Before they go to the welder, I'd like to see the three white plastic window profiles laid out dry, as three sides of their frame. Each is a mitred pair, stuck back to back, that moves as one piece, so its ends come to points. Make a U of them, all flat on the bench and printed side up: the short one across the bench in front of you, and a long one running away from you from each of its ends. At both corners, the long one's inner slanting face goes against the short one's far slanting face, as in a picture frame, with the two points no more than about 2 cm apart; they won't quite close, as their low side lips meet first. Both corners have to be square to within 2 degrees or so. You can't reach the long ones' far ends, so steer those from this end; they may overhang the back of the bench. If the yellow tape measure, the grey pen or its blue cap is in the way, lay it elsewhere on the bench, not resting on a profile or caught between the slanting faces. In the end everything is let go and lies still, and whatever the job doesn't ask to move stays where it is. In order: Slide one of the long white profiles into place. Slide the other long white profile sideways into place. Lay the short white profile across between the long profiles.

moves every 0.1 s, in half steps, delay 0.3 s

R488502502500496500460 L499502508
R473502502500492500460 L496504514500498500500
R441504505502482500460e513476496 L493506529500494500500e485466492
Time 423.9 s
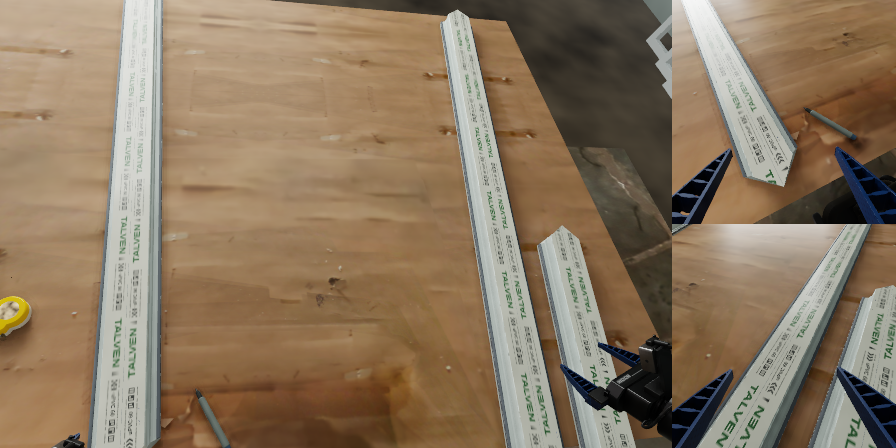C557 R647698316463560571590502545101e663690212 L443698272523560576596500471101e454687171

R414506509502476500460e518470501 L491508541500492500500e479458493
R390518505498468500460 L490518553496490499500
R371516508500462502461 L485518569498488500500
R365512511502460502477 L485516583500488500500
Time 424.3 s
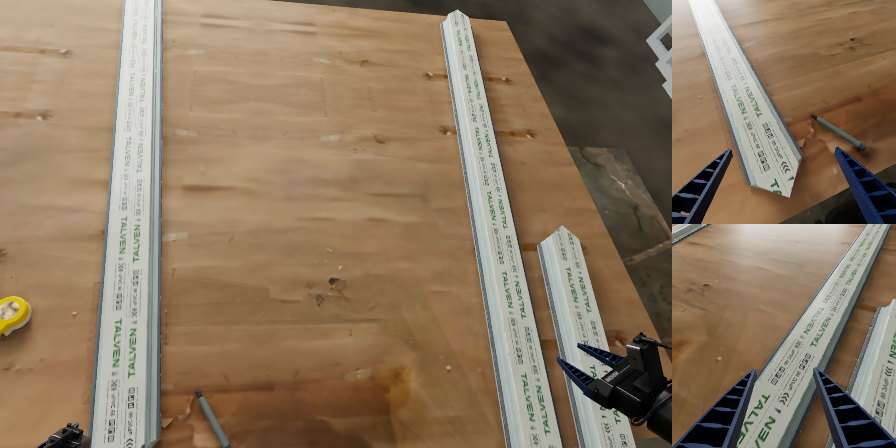C557 R639699317457558569585501552047e664688213 L441698276520559578597501475101e452684172

R363510511502460502494 L482518590500486500500
R363510511502460502500e506490578 L483518593500486502500
R363510511504460503500e498490589 L483518593498486502500
R365512511502460502500 L483518593498486500500
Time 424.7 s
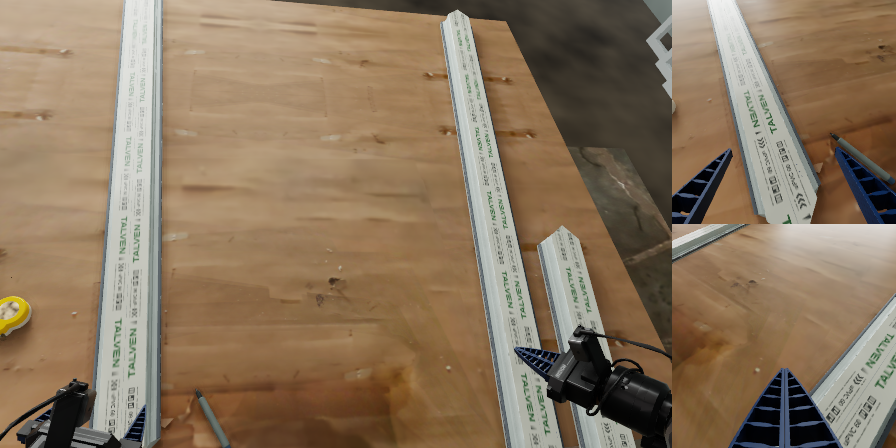C557 R613702318440558555569502573000e666687222 L437702291512561579599500485101e444680179

R363510511502460502500 L483518593500486500500
R362508513504460501500 L483518593500486500500
R362508513504460503500 L481518594500486502500
R362508513502460502500 L481516594500486502500
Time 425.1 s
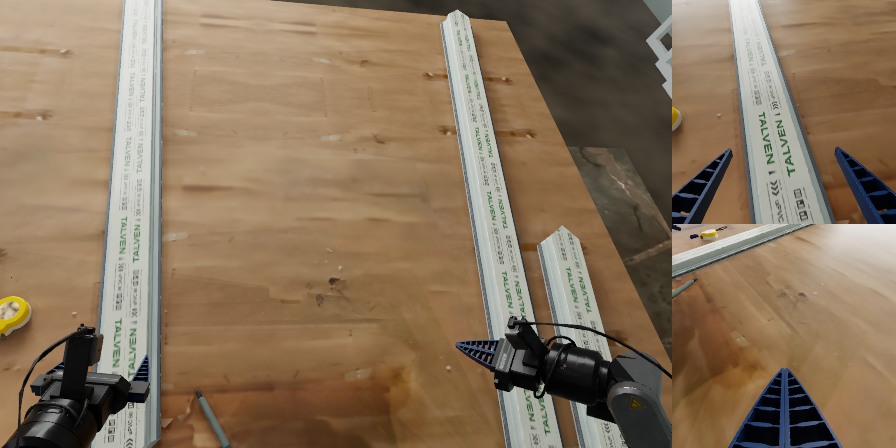C557 R585705320426557536545503589000e664686240 L433706311502561579600500498101e436677193

R362508513502460502500 L483516595500486500500
R363508511504464503500 L483518595500486500500
R363512509502470502500 L485522593500488500500
R364518505502476500500 L489530583500492500500
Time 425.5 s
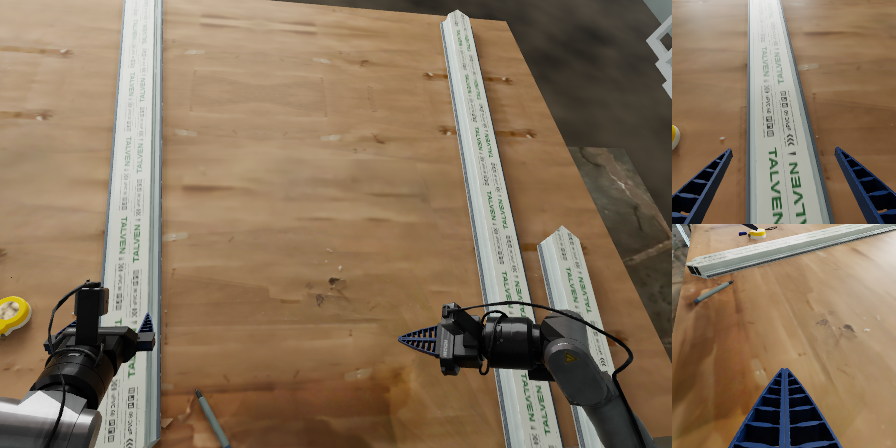C557 R557708323418555514518502598000e650689262 L428710330493562578600500510101e432676211

R366520505502480500500 L490534575500494500500
R382520502500488502500 L493532560
R398518502 L497526546
R433514502 L497518530
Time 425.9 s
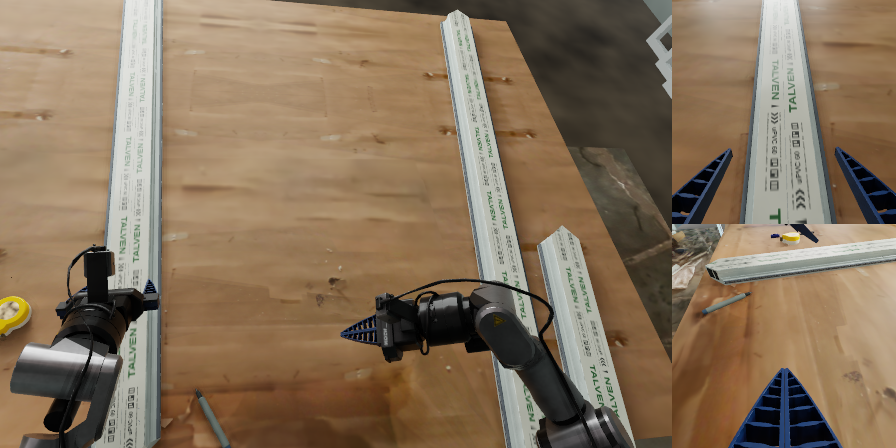C557 R530712325416555498498500600000e630691277 L423716347486562577598500518101e435679229

R458508499 L501514518
R482504501 L500506510
R492500499 L501502504
hold
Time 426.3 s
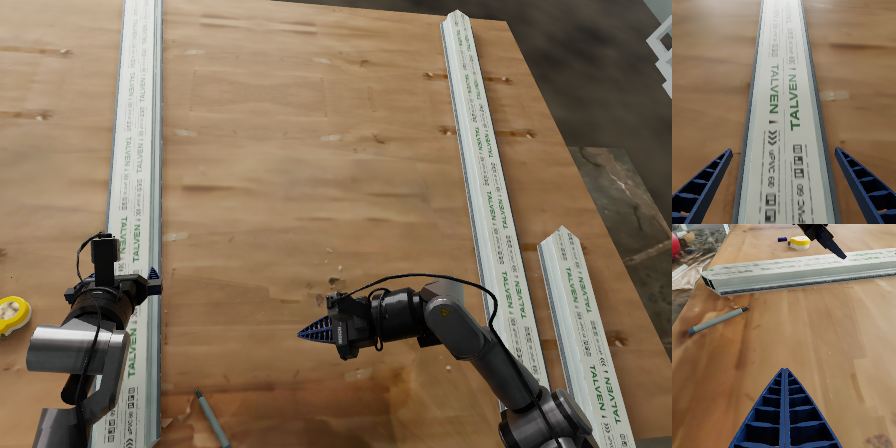C557 R512716325416554495494501600000e615691282 L422721355485562577598500519101e439682237

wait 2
L502506498
L503512496
L502528488
L502538484
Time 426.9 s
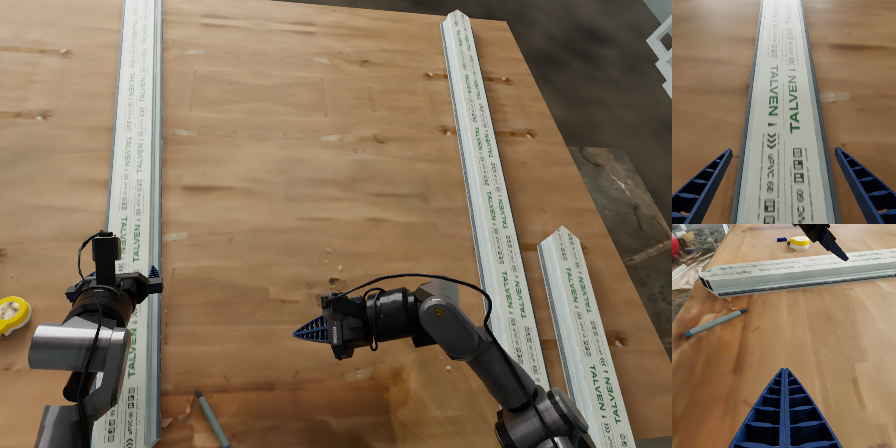C557 R511716325416554495494500600000e614691282 L422722356485562577598500519101e439683238

L503542482
L504540485
L502530486
L502520490
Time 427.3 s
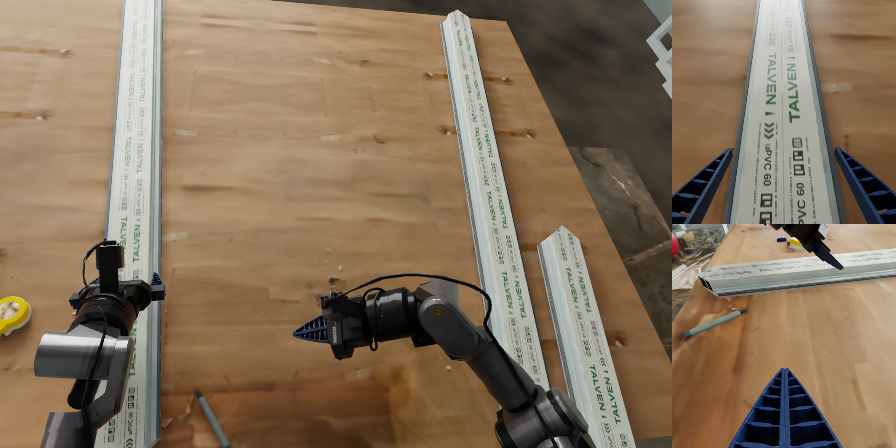C557 R510716325416554495494500600000e614691282 L423727354485562577598500519101e440685236

L499506496
hold
hold
hold
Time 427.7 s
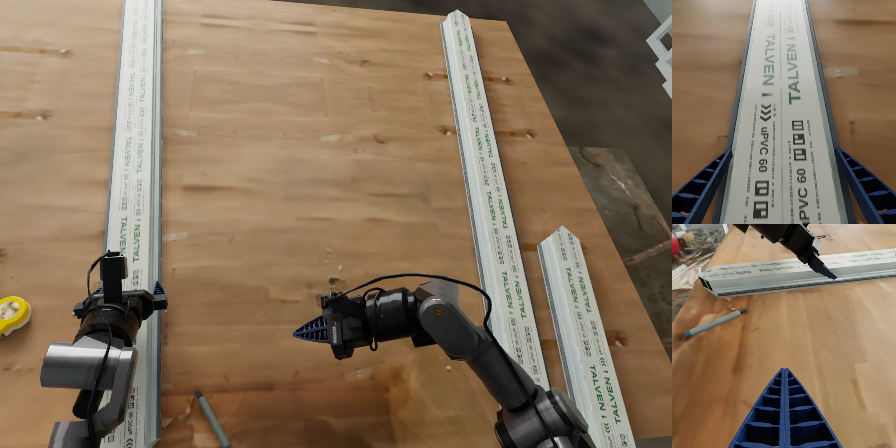C557 R510716325416554495494500600000e613691282 L423732352485562577598500519101e440688234

L500500498500498500460
L500500500500498500460
L500502500500500500460
L502502500500500500460
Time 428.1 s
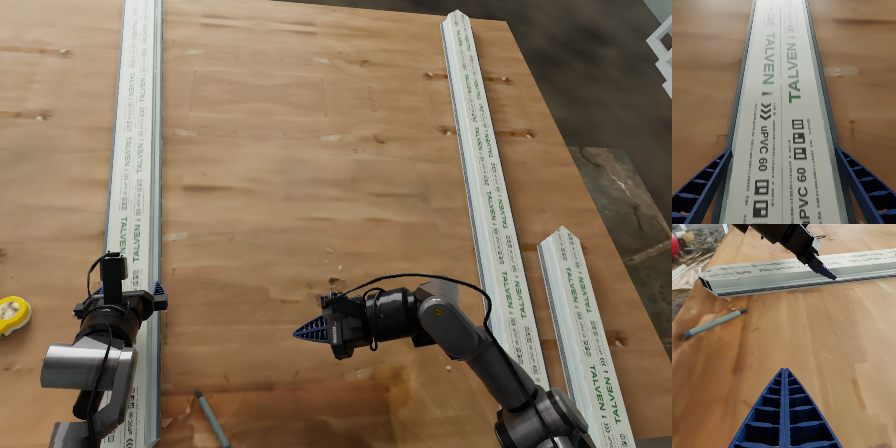C557 R510716325416554495494500600000e613691282 L423732352485562577598500519094e440688234

L502502500500500500460
L500502500500500500460
L500494500
L500488500
